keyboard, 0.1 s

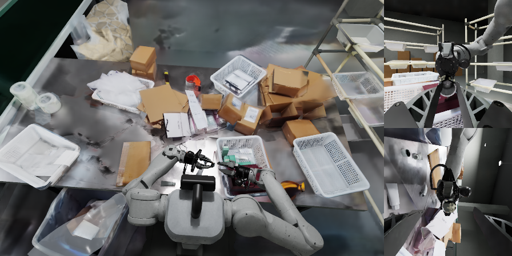R 184 1097 446, -92 19 34, -17 -98 8, 82. L 142 1105 462, 92 -19 -34, -35 -1 -94, 25. Camera 1305, 2 84 54, 100 -2 0

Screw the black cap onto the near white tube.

R> a5 f1 w2 L> x25
